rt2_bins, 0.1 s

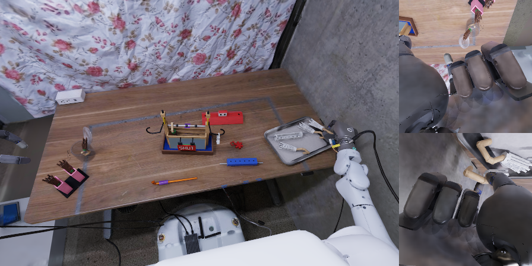R 478 -674 84, 52 -15 -84, -41 82 -40, 7, tips -40 -147 232, -41 -164 235, -20 -140 138, -1 -141 133, 16 -150 128. L 360 444 424, -8 -37 -93, 81 52 -27, 59, tips -91 129 214, -93 203 219, -43 153 124, -25 150 119, -9 162 112. Camera 41 38 878, 56 -10 -83, -18 -98 0

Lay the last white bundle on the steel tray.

0 128 128 126 128 128 128 255 128 128 128 128 128 128 128 128 128 128 128 128 128 128 128 128 128 128 128 128 128 95 128 128 128 128 128 128 128 128 128 128 128 128 128 128 128
